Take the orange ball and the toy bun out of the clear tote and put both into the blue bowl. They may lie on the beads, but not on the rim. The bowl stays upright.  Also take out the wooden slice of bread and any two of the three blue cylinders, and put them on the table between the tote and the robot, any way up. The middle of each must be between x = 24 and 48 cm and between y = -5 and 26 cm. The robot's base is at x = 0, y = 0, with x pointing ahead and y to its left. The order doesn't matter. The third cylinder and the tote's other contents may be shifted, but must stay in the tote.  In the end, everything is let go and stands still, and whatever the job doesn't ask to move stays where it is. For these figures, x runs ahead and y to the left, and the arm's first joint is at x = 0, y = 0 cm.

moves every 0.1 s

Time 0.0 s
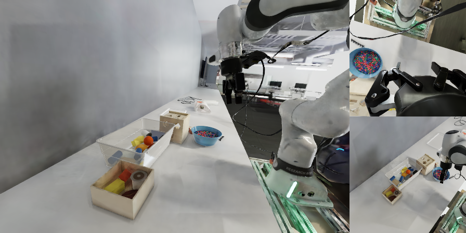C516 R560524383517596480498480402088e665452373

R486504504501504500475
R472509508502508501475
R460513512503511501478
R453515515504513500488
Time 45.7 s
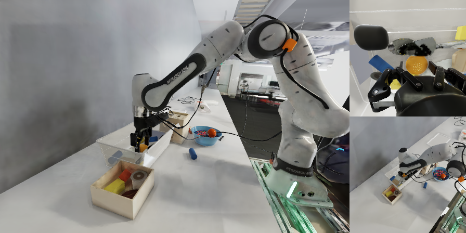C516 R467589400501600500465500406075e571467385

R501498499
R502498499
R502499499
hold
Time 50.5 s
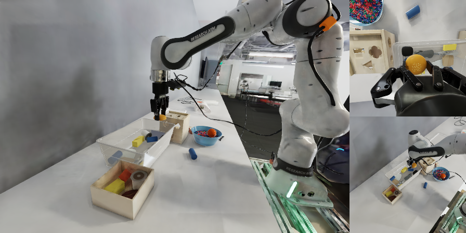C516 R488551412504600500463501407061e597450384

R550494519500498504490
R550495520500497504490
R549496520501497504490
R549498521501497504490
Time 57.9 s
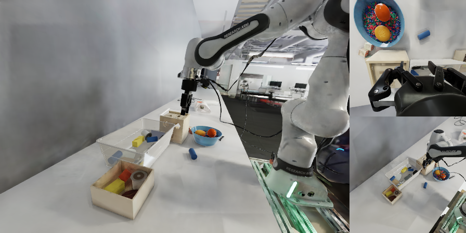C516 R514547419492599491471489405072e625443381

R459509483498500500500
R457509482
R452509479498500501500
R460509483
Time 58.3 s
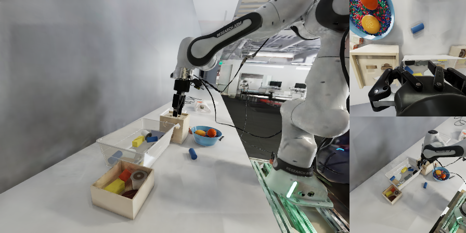C516 R505547413491599490472487405072e618444382

R458510482498500500500
R456510481498500500500
R452510478498500501500
R459509482
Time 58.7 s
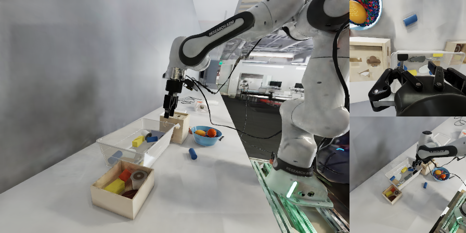C516 R495548407490599488474485405072e611445382

R458510481498500500500
R456510480498500500500
R451510477498500501500
R460510482
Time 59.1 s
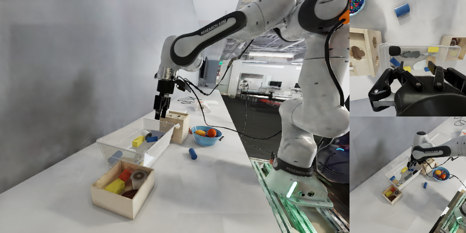C516 R485549400488598486475483405072e604447383

R458511481498500500500
R456511480498500501500
R451511477
R459510481
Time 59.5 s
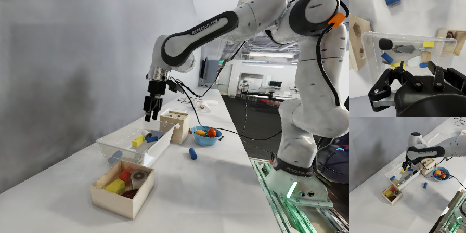C516 R476550394487598484476481405072e597450382

R458512479498500500500
R456513478498500501500
R452513475497500501500
R460512480
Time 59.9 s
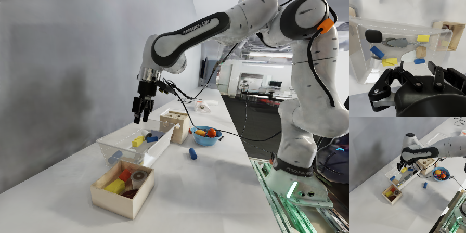C516 R466551388485597482477479405072e589453382

R460519480498500500500
R460526479498500500500
R460530478498499500500
R465528481
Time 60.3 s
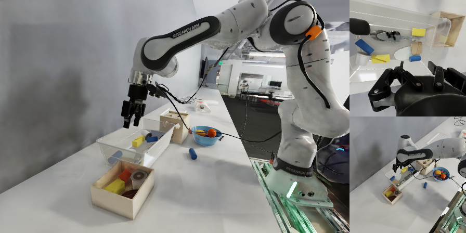C516 R458555382485597479479476405072e582458382

R471530485
R477530489
R481528491
R484526492
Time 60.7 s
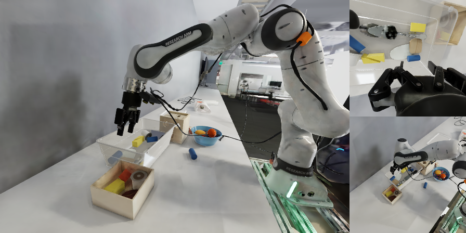C516 R453562380485597479479476405072e577462382

R485523492
R487520492
R488519492
R488518493
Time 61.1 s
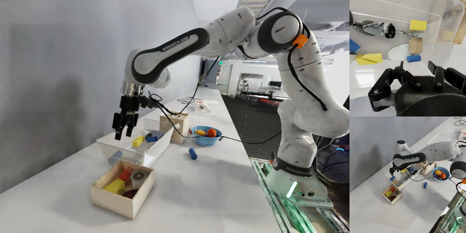C516 R452565378485597479479476405072e574464382

R489518493
R489518493
R490515494
R491513495
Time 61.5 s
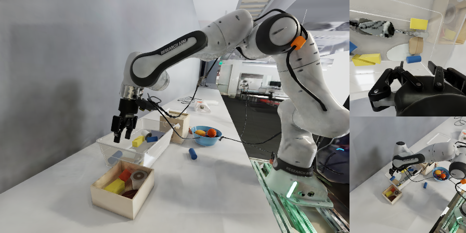C516 R451568378485597479479476405072e573465381

R492510496
R492509496
R492509496
R493509496
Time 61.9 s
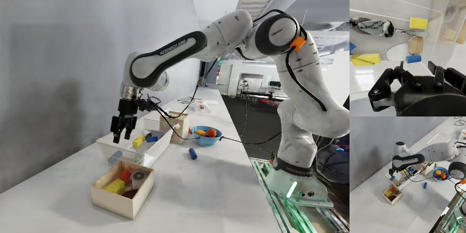C516 R450568377485597479479476405072e572465381

R493509496
R495507498
R497503500
R499500502
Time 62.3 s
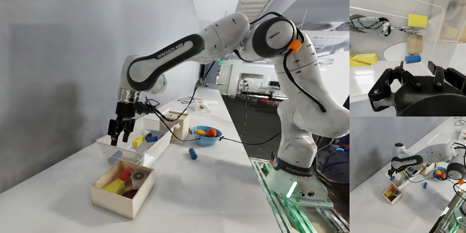C516 R449571376485597479478476405072e571467381

R500498502
R501497502
R502498500
R503499500
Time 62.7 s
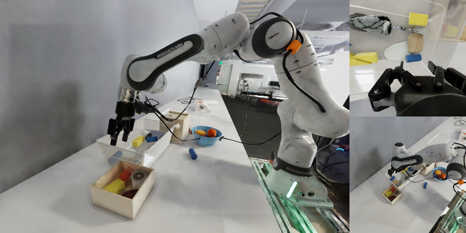C516 R448570377485597479478476405072e570468381

R503499499
R503499499
R503499499
R503499500
R501512498
R500521496500499500500
R499529495
R497526496
R495525496
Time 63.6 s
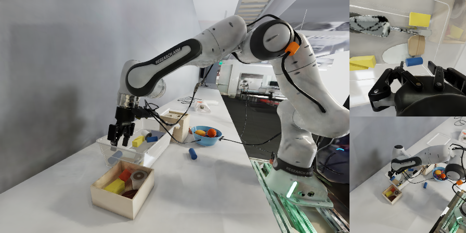C516 R449576375486597479478476405072e569469380

R495521496
R494518496500498502500
R494516497500498502500
R494515497500498502500
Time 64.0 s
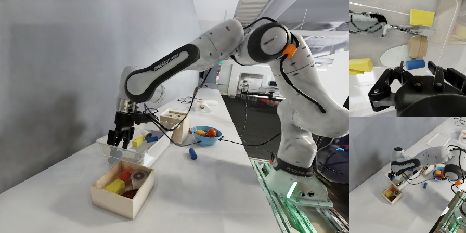C516 R448581374487597479478477405072e567471380

R494514497500498502500
R493513497500498502500
R493513497500498502500
R493511497500498502500
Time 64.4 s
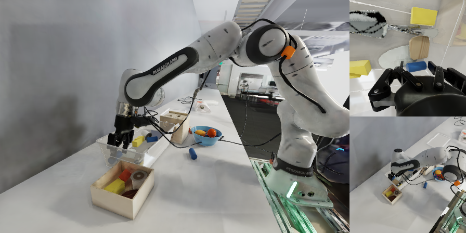C516 R448584374487597480478477405072e566472380

R493508498499498502500
R493506498499498502500
R493504499499498503500
R493503499500498503500
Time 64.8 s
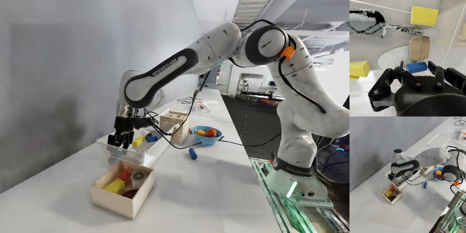C516 R448585374486597479478477405072e566473380

R493503499500498502500
R495503499
R496503499
R497502499
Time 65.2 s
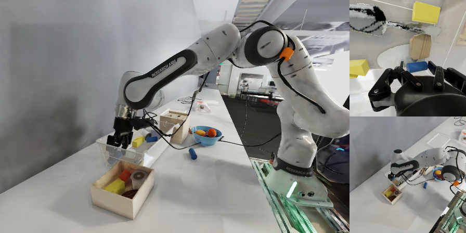C516 R447586374485597479480477405072e565473380

R498501499
hold
hold
hold
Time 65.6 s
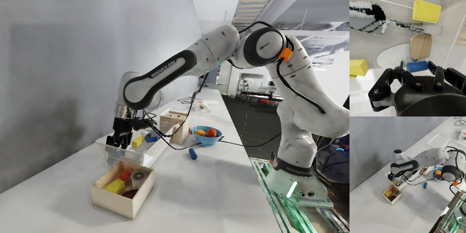C516 R446586373485597479480476405072e565474380

hold
hold
R501499501500500500460
R501499501500500500460
R501499501500500500460
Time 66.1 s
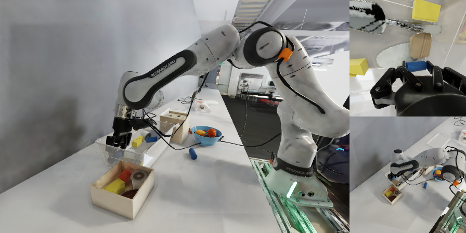C516 R446585373485597479480476405063e565474380

R502500501500500500460
R502500501500500500460
R502500501500500500460
R502500501
R502500501
R502500501
R502500501
R505479505
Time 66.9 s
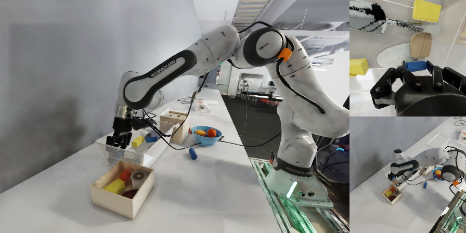C516 R446585374485597479480476405063e565473380

R509457509
R513436513
R518421516
R522416517
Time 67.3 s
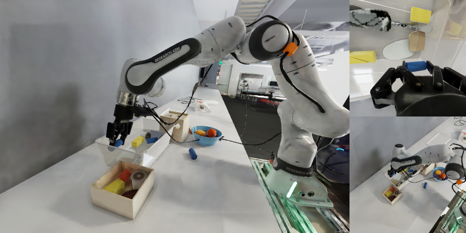C516 R446570377483596478480475405063e570468381

R524418517
R521444512501499497490
R516469507501500497490
R511490503501500497490
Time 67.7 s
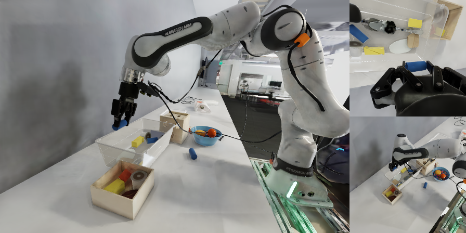C516 R450552380483596477481474405063e577461382

R509502501502500497490
R508504501502500497490
R506502501502500497490
R505499500
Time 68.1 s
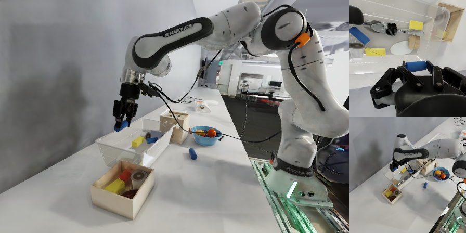C516 R451554381484596478481475405063e577461382

R503498500
R501497500
R500496499
R499496499
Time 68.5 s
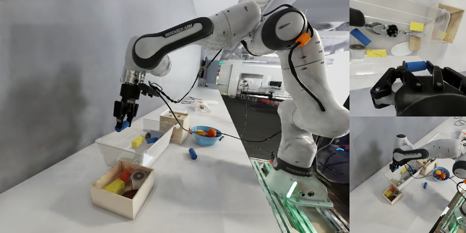C516 R452554381486597479481476405063e577461382

R499497500
R499498500
hold
hold
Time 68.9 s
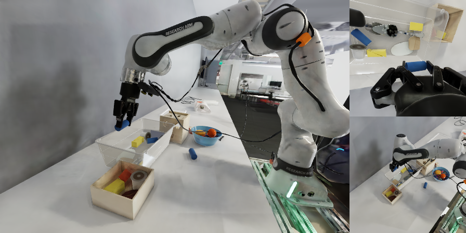C516 R452553381485597479480477405063e578461382

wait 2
R514500498
R529500496
R541500495
R551499493
R555498492
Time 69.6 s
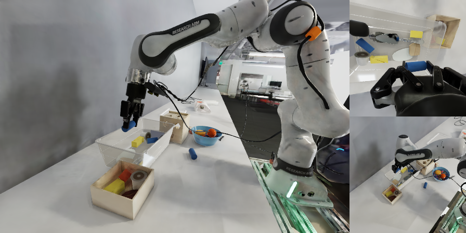C516 R461553380488597479479477405063e584457381

R555499492500500503490
R557500492500500504490
R557500492500500504490
R556501492499499504490
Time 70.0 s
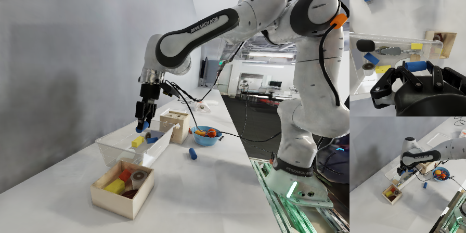C516 R475552378488597480479478405063e596450380

R556500491499499504490
R556500490499499504490
R553500490499499504490
R553501490499499505490
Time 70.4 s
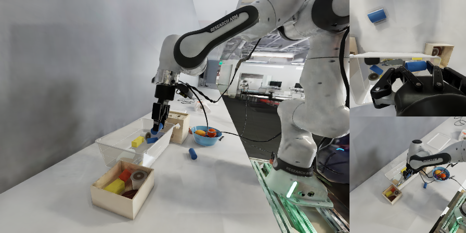C516 R490552377489597480479478405063e608446379

R553502490499499505490
R552503490499499505490
R551509490499499505490
R549515491499499505490
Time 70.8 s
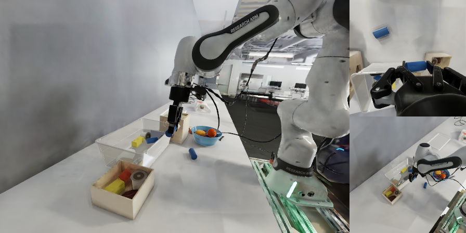C516 R504553375489597479479477405063e621443378

R546519491499499505490
R540528492500499505490
R534535493500499505490
R529538494500499504490
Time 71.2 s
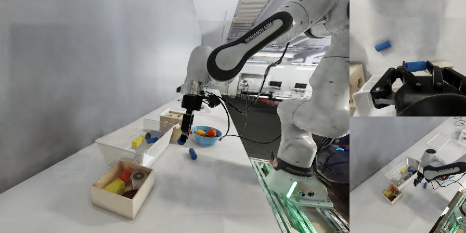C516 R515561373488597479479477405063e628443377

R522543496500499504490
R515544497500500504490
R510544498500500504490
R505535499500499503490
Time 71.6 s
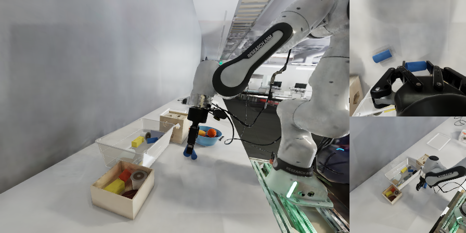C516 R521572372487597479479476405063e627443377

R502533501500499503490
R499529502500499503490
R499527502501499503490
R500525503501500503490
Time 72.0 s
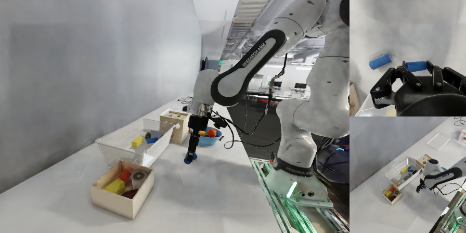C516 R522579371487597478479476405063e621443378

R500522503501500503490
R500519503501500503490
R500517504501499503490
R500516504501499503490
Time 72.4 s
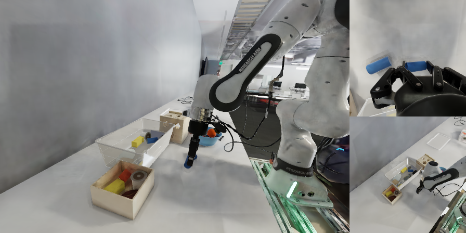C516 R522583371487597478479476405063e618444377

R500516505501500503490
R500515505
R500512505
R500509505
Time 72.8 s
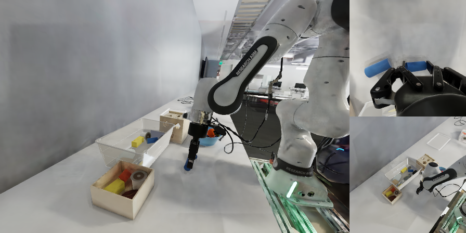C516 R522586371487597478479475405063e616444377

R499507505502499503490
R499505505502499503490
R500505504
R501504502
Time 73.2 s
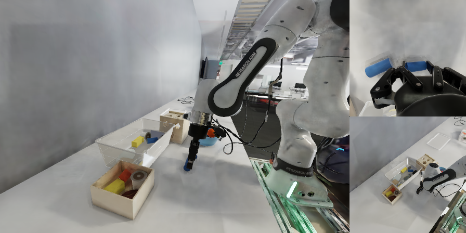C516 R522587372485597479480476405063e615444377

R501502501
hold
hold
hold
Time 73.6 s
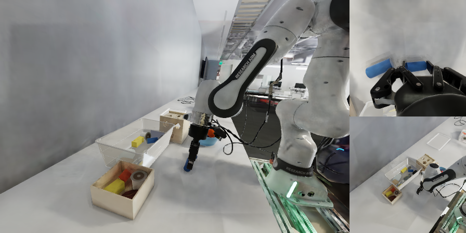C516 R522587372485597479481476405063e614444377

R500499500499500500514
R500499500499500500511
R500499500500500500511
hold
